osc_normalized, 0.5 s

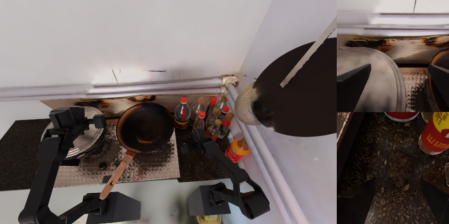R 295 -229 76, 49 13 -86, 26 -97 0, 64. L 357 307 357, 87 0 -49, 0 -100 0, 86. Camera -60 -62 885, 62 -3 -79, -6 -100 -2

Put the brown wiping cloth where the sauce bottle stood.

[-0.091, -0.002, 0.120, -0.010, 0.026, 0.015, -0.52, 0.000, 0.000, 0.000, 0.000, 0.000, 0.000, -1.00]
